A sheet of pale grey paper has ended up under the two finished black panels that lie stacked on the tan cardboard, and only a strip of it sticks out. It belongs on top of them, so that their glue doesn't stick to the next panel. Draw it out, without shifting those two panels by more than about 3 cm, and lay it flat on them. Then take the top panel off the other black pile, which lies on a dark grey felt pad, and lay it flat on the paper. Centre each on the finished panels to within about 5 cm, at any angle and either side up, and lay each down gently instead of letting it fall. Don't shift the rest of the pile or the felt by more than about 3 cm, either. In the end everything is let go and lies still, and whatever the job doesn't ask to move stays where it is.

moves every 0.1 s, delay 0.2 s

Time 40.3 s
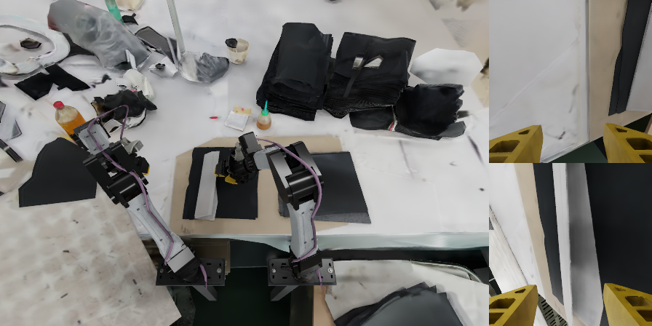C559 R481734376427569504568573494048 L413723372543590498591457500042

hold
R491506501
R482510502
R475513503
R473514505
R479511508502502499496
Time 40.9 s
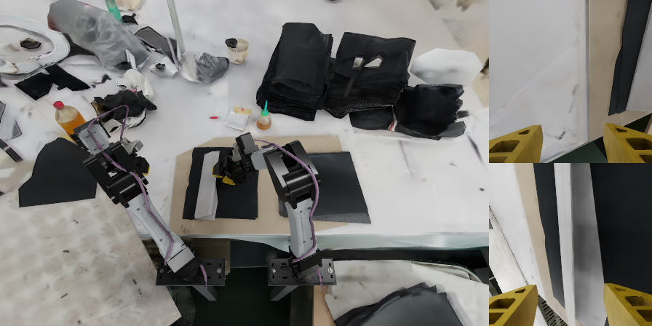C559 R477736375427568502568573494048 L413723372543590498590457500042

R484508510502503499500
R493504509502503499481
R498502508502503499483
R501501507502503498491
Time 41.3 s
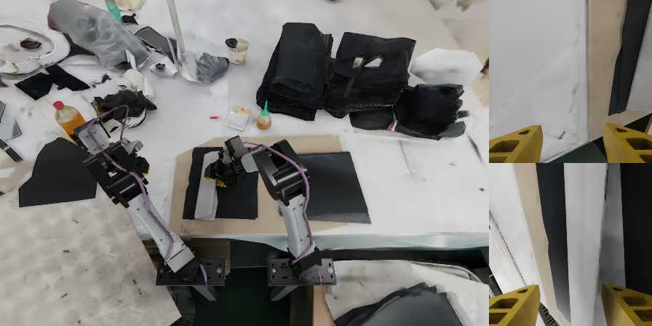C559 R469740375426568501568573494037 L413723372543590497590457500042

R502501506502502498500
R502502505502502498500
R502502504
R502502503501501498483
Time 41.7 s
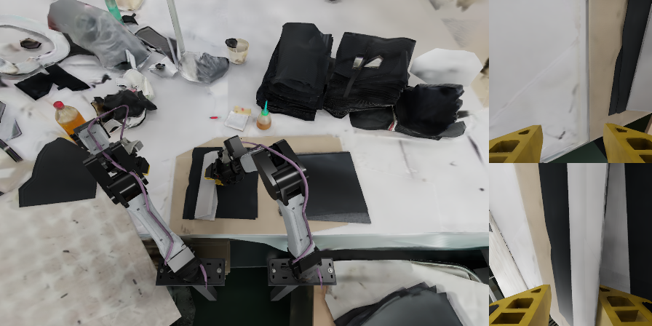C559 R469740376426568502568573494028 L413723372543590497591457500042

R502502502501501499483
R501501501500500499491
hold
hold
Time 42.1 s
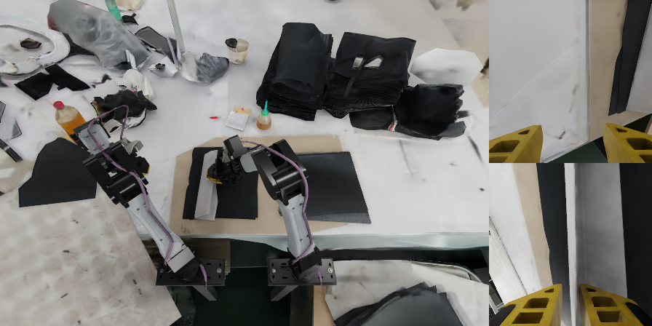C559 R470740377427569504568573494012 L413723372543590497591457500042

hold
R501501498499500500489
R501501498499500500489
hold
